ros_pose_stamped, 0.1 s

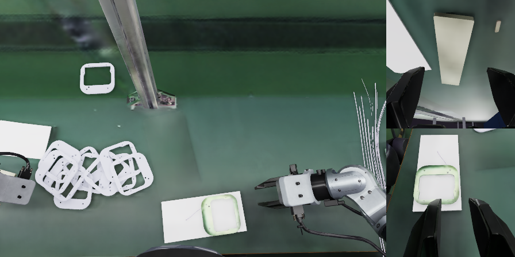R 175 -146 111, -14 77 -63, 99 15 -3, 25. L 190 437 68, 9 48 -88, -98 22 2, 63. Camera 151 13 700, 26 -3 -97, 3 -100 3
right_pose: {position: {x: 0.1745, y: -0.1455, z: 0.1107}, orientation: {x: -0.592, y: -0.681, z: -0.271, w: 0.336}}
right_gripper: {position: 0.0251}
left_pose: {position: {x: 0.1902, y: 0.4372, z: 0.0682}, orientation: {x: -0.604, y: 0.757, z: 0.162, w: 0.190}}
left_gripper: {position: 0.0633}

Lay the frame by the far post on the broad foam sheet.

right_pose: {position: {x: 0.1748, y: -0.1456, z: 0.1109}, orientation: {x: -0.592, y: -0.681, z: -0.271, w: 0.335}}
right_gripper: {position: 0.0261}
left_pose: {position: {x: 0.1920, y: 0.4365, z: 0.0710}, orientation: {x: -0.602, y: 0.757, z: 0.160, w: 0.194}}
left_gripper: {position: 0.0635}
